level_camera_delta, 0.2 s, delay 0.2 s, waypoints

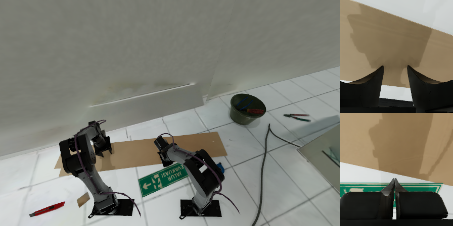R -11 879 318, -10 97 24, 92 0 39, 0. L -423 879 388, -2 100 5, 91 0 42, 50. Camera 895, 0 76 65, 100 -1 0

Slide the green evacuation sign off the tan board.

R522490495500501499500 L502504498498500500499
